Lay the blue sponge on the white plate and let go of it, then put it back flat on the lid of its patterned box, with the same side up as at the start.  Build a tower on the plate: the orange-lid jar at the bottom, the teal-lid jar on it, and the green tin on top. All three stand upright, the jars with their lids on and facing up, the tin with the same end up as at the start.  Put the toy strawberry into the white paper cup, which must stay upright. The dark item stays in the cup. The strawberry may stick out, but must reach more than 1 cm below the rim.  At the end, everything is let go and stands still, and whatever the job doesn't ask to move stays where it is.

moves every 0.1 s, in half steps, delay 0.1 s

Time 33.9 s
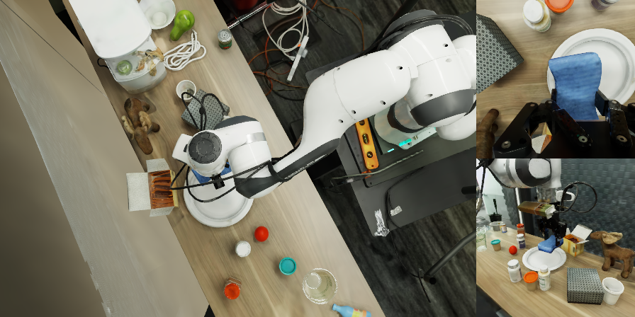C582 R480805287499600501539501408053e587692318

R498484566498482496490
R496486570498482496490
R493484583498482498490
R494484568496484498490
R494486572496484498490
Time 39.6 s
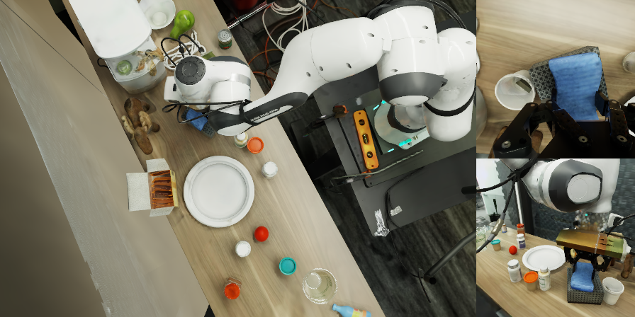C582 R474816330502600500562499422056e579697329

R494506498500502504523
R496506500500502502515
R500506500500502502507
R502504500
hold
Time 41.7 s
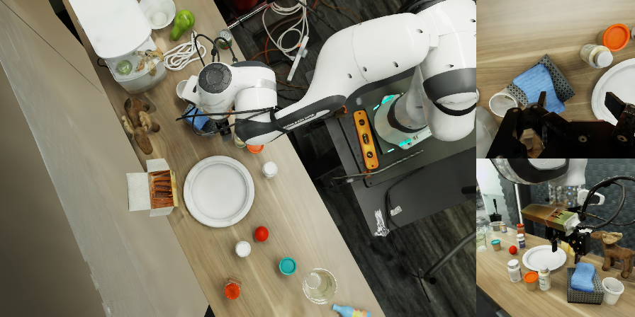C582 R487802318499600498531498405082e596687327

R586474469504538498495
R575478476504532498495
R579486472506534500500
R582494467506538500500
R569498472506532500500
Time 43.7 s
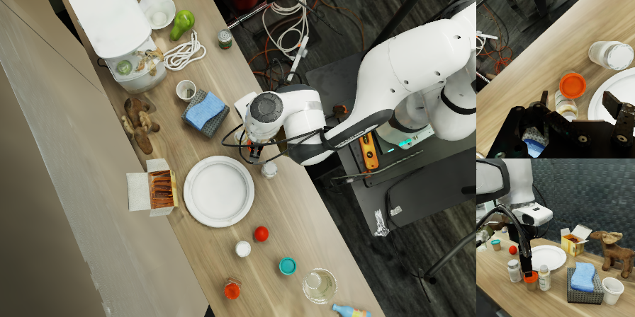C582 R514811306500600498478498402077e612682327

R492500498
R492500498
R492500498
R492500498
R492500498
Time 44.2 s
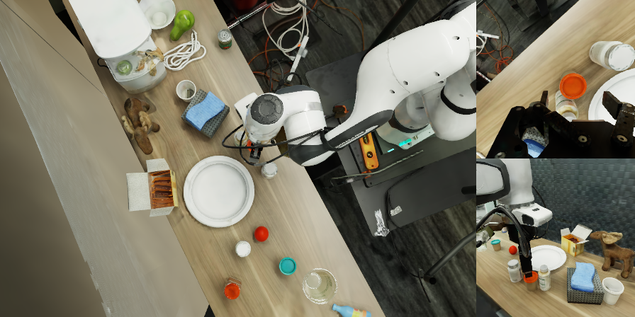C582 R514811306499600499479499402077e612682327

R492500498
R492500500
R494500500
hold
hold
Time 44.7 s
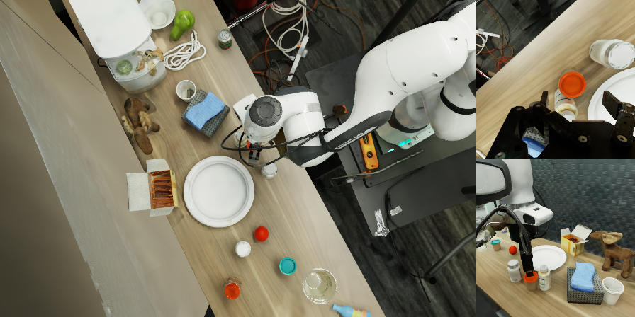C582 R513812306499600499479499402077e611682327

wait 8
R500520502
R498542500
R496560500
R494572500
R494566500
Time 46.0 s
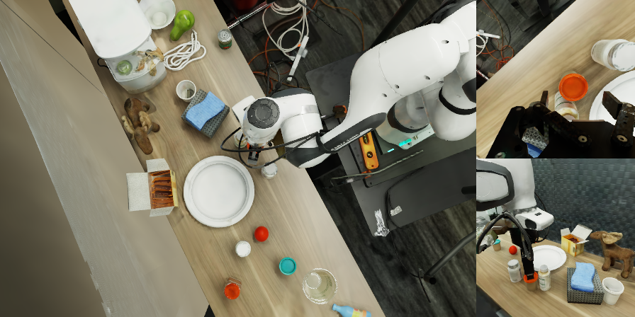C582 R513816306500600500479500402077e608683326

R496552500
R496534500
R496520502
R498510502500502504495
R498504502500502504495
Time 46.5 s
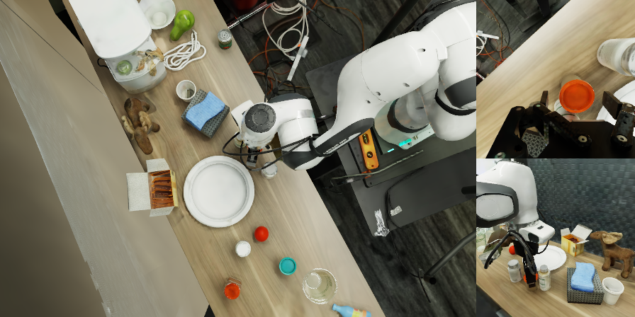C582 R512824305501600500479500402077e601685325

R498502502
hold
hold
hold
R502504502
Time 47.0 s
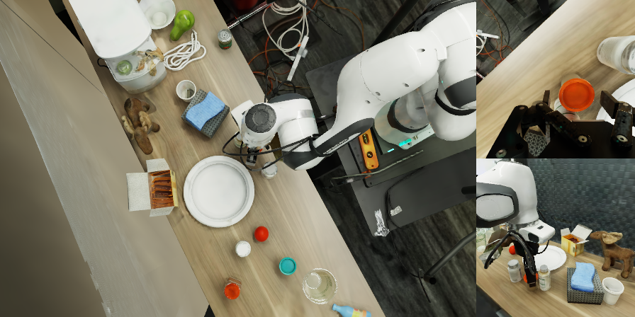C582 R512824305500600500479500402072e601685324

R504504502
hold
hold
R500498498500498500494
R500498498500498500494
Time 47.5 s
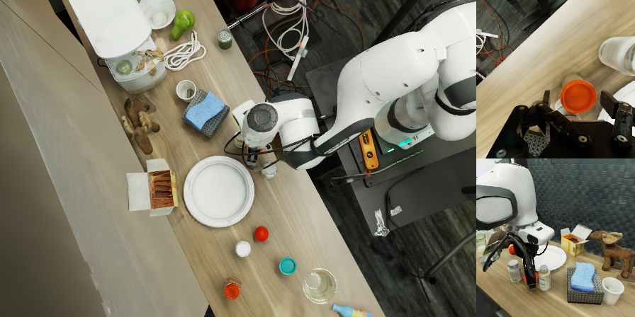C582 R512824306500600500478500402071e601685325

R500498498500500500495
hold
hold
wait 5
R500498500500500500460
R500498500500500500460
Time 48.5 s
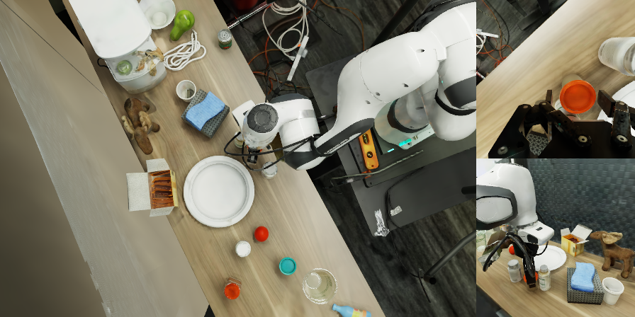C582 R512824306500600500479500402065e601685324

R500498500500500500460
R500498500500500500460
R500498500500500500460
R500498500500500500460
R500498500500500498460
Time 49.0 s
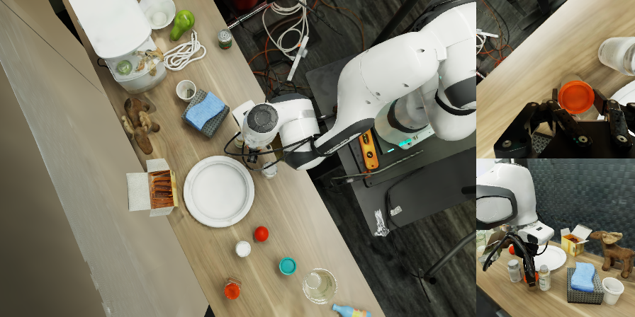C582 R512824306499600500479500402051e601685324

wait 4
R500478500
R500456500
R498416496
R496382494
R491358484
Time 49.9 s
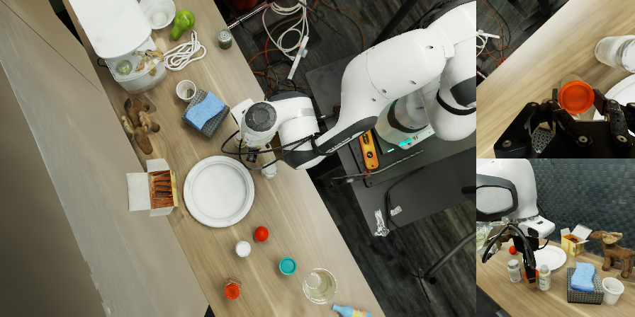C582 R511818306500600500479500402051e605684325

R487348475
R474378457
R463412444
R454446436
R448492429
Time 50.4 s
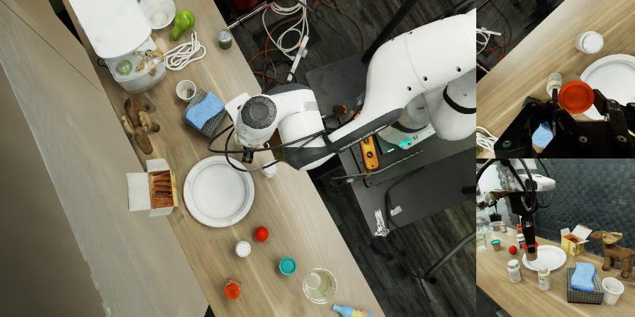C582 R507793300499600500479500402051e615681327

R440526425
R434550422
R447550441
R443556443
R441558441
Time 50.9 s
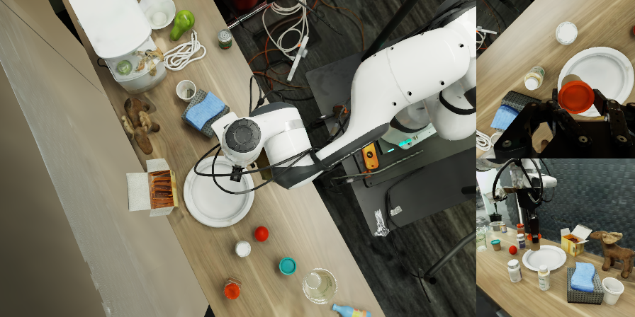C582 R500794289500600501479501402051e606683323

R434564434
R445554445
R445558447
R447556451
R447554453
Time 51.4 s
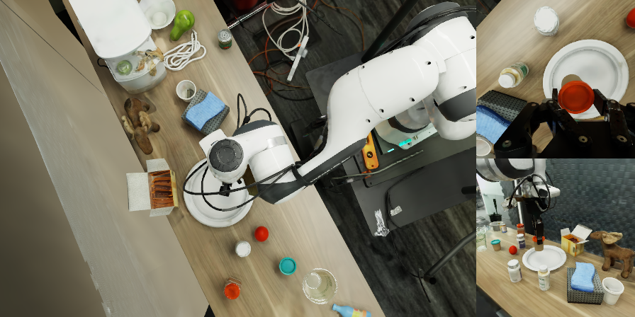C582 R493802280501600500479501402051e596688319

R451552455
R456548460
R464538472
R469536478
R471534482
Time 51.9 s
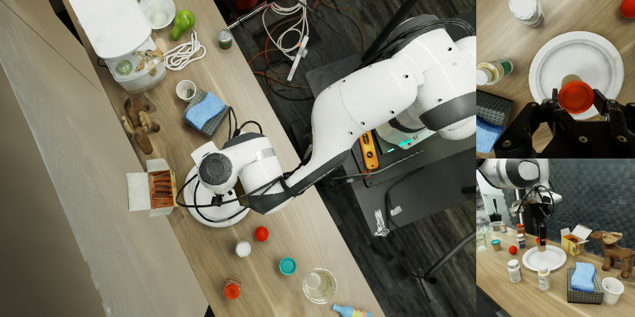C582 R488807275501600500479501402051e589692315

R473534481
R475534481
R477534481
R477536481
R479532483
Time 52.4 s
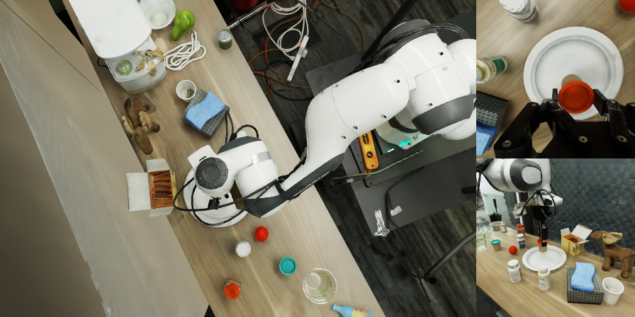C582 R486810273501600500479501402051e586694314

R481528485
R483524489
R483522491
R485520491
R488518493
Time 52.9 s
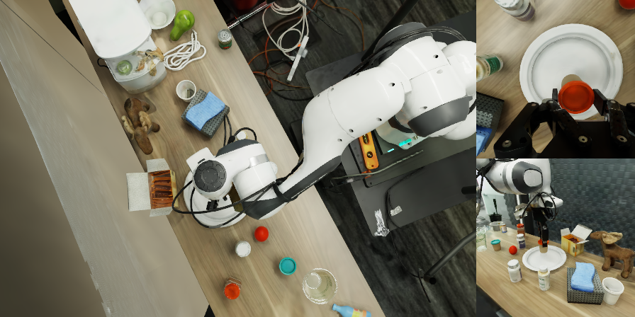C582 R485812272501600500479501402051e584695313

R492514496
R494506498
R498500502
R500496504
R502496504
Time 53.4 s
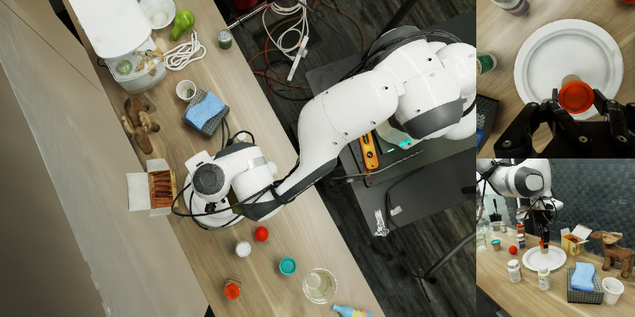C582 R483814270500600500479500402051e582697312

R502496504
R504498502
R504498502
R504498500
R504498502
R504498502
R504498502
R506512502
R508528502
R508540502
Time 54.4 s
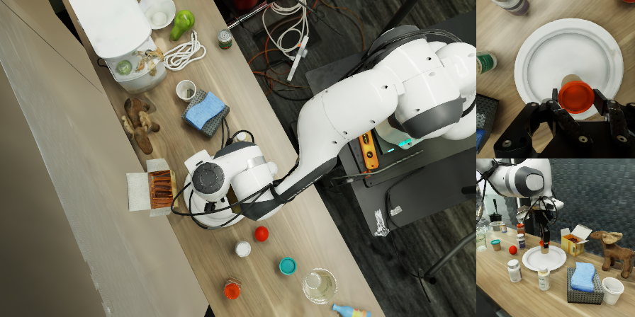C582 R483814271500600500478500402051e582697313

R506550502
R504548502
R502544500
R500534500
R498524500
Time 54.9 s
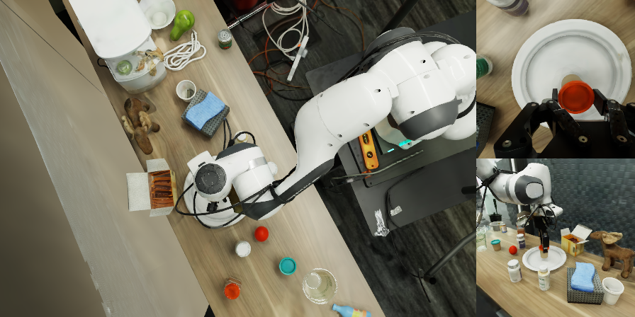C582 R485820271501600500479500402051e581698312

R498518500
R498516500
R500514500
R500516502
R500516502
R500516502
R500514502500500502521
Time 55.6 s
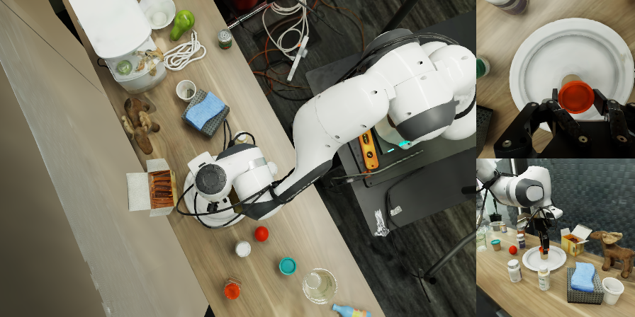C582 R485822271501600500479500402051e580699312

R498514502500500502521
R500510502500500502521
R500508502500500500516
R500504502500500500508
hold
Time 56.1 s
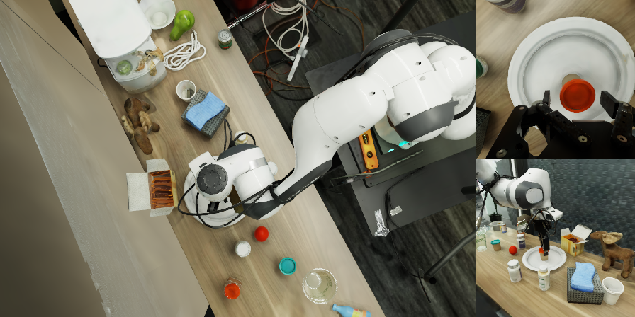C582 R485824271500600500479500402072e579699312

hold
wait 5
R502480498
R502458498
R519426481500502498500
R536396464500504494500
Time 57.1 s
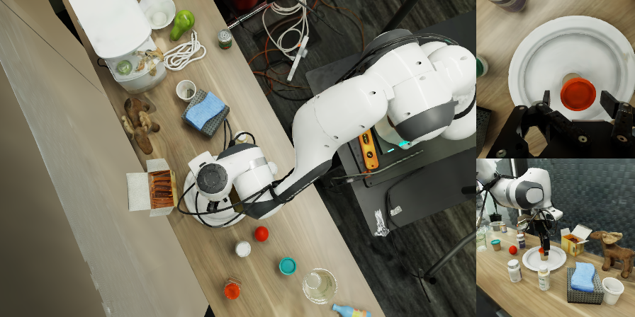C582 R484823271499600500479499402072e580698312

R559400445499506490500
R572414432497508488500
R578434428497508488500
R580458429497510486500
R582470431497510486500
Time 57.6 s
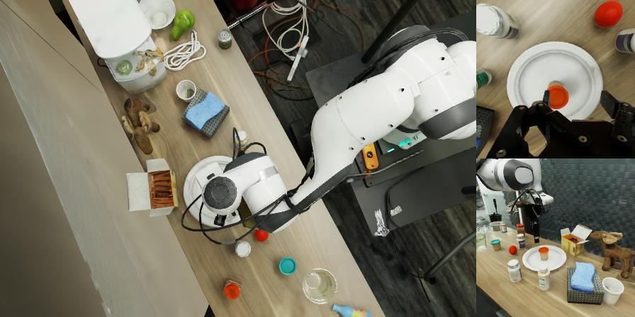C582 R492809260502600499477500403072e587693311

R584478433497510486500
R586480433497510488500
R588482433497510488500
R590482433497510488500
R591482435497510486500
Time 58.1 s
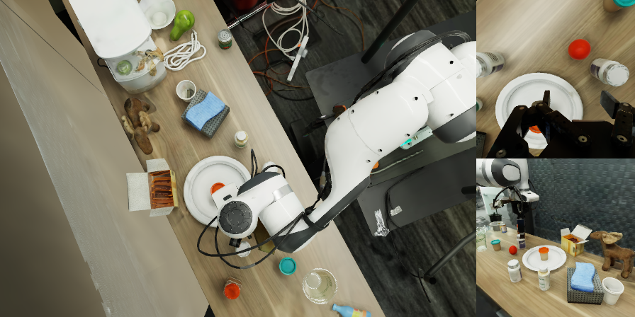C582 R504807247507600498472499404072e591692309

R589484435497510486500
R587484435497510486500
R587488435497510488500
R587490435497510488500
R587490435497508488500
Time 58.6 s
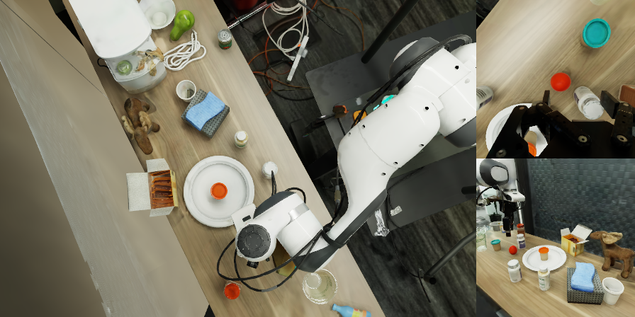C582 R518807233511599495468499405072e594692306

R581494439497508488500
R573496446497508488500
R562500455497508488500
R552500463497508490500
R542502468498506492500
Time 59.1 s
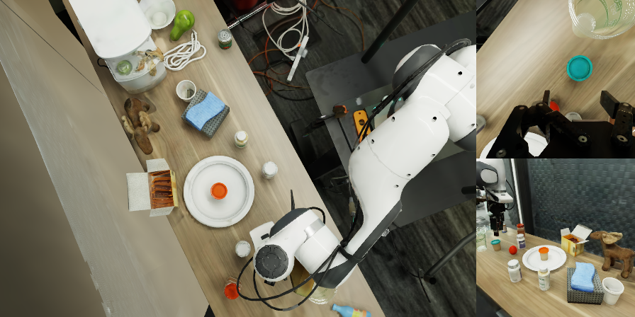C582 R530808222516599494465500406072e596692303

R531500476498506492500
R525504479498504494500
R519508481498504494500
R519510481498504496500
R519512479498504496500
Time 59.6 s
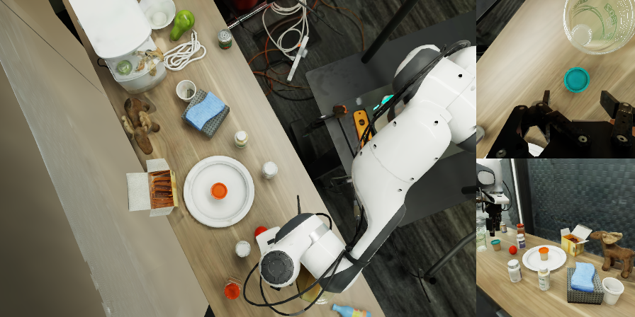C582 R534809220517598494464500407072e596692302

R519512479498504496500
R519512479496504496500
R515508481496504496500
R513504483496504496500
R511500487
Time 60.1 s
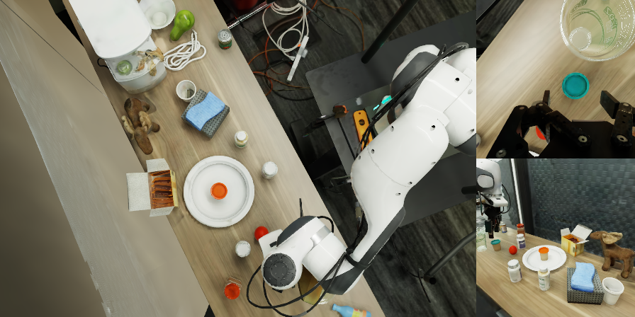C582 R535812218518598493464500407072e595693301

R509496487
R509496487
R509496487
R508496492
R506496494
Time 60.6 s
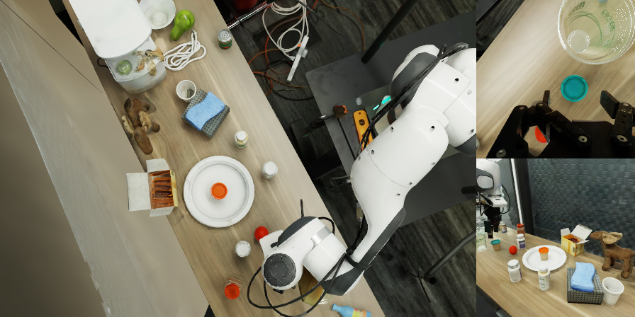C582 R536812217519598492463500407072e595693301

hold
hold
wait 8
R494520500
R490544501
R492564500
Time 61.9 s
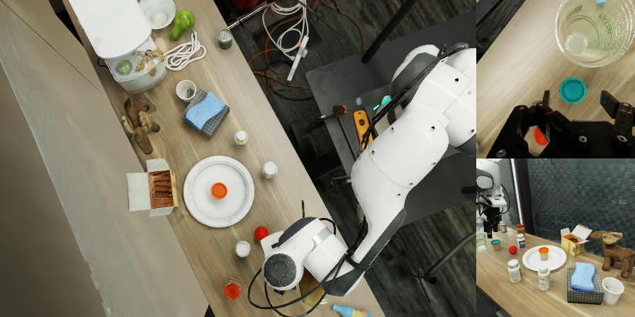C582 R537812216519598491462499408072e595693301

R494578500
R496572502
R496558502
R496540504
R496526504
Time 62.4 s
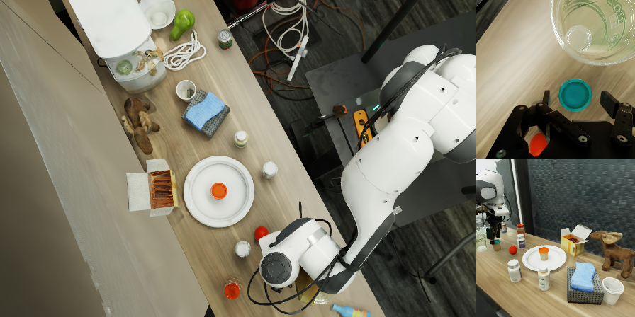C582 R536822216520598491460499408072e591696298

R496516504
R496512506
R496512506
R498512506
R498512506
R498510506
R498508504
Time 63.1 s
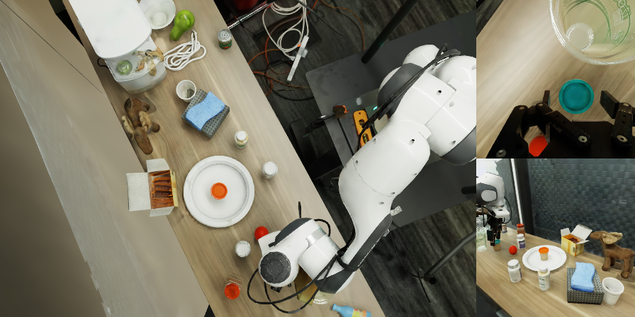C582 R536824216520598491460499408072e590697298

R498504502
hold
R500498500502498500494
R500498500502500500494
R502498498502500500495
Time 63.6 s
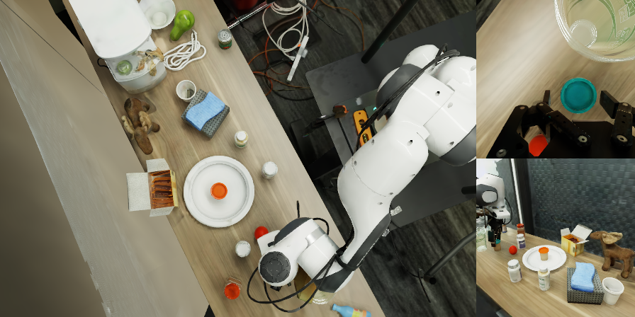C582 R536825216519598492462500407069e590697297

hold
hold
hold
hold
R498496500
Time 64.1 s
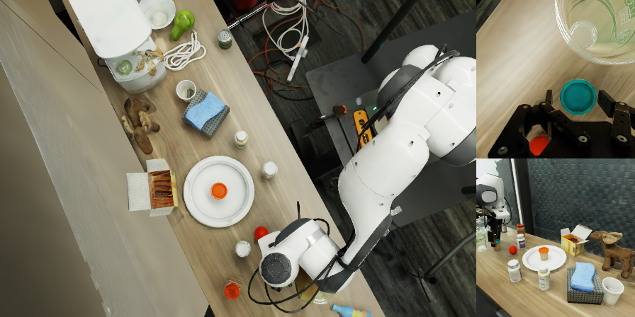C582 R536825216519598492463500407066e590697297

hold
hold
R500498500500500500460
R502498500500500500460
R502500502500500500460
R502500502500500500460
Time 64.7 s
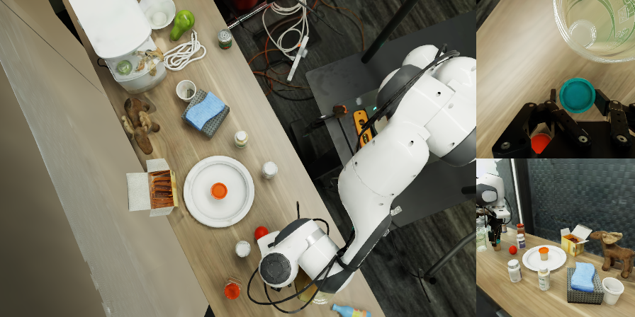C582 R535825216519598492463500407053e590697297

R502500502500500500460
R502500502500500500460
R502500502500500500460
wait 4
R502476502
R500452502
R489410515
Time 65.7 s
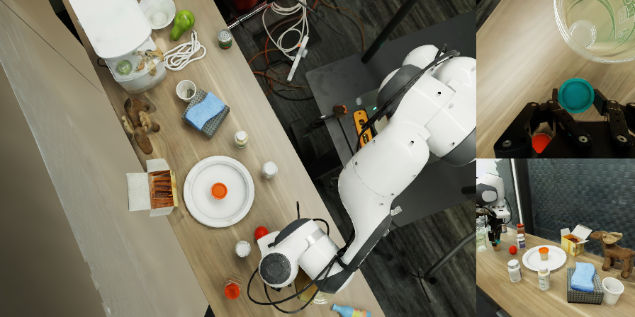C582 R536824216519598492463500407051e591697298

R477372523
R453360549
R432362570
R424396580
R426430578
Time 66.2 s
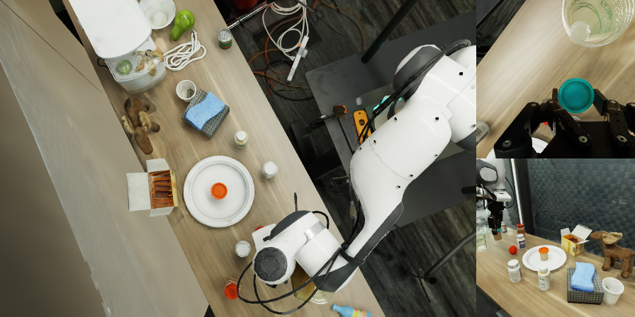C582 R530804223518598493461501408051e596691304

R430456570
R449474547496496498490
R448482545496496498490
R445482549496494498490
R435482558496494498490
